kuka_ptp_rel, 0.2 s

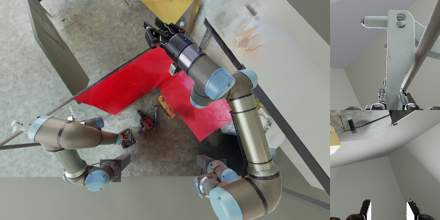R joints 108 -77 67 -159 -70 17, 641 45 1159, 76 62 -19, -54 77 35, 44. L joints 78 -50 144 -226 40 -185, 268 687 765, -26 84 48, 71 50 -49, 16. Camera 290 11 1568, 15 -2 -99, 0 -100 2

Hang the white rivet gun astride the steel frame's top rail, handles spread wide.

R: GRIP(43.9)
L: PTP_REL {A1 0.33, A2 0.79, A3 -0.23, A4 -0.10, A5 0.27, A6 -0.92}
L: GRIP(0.1)
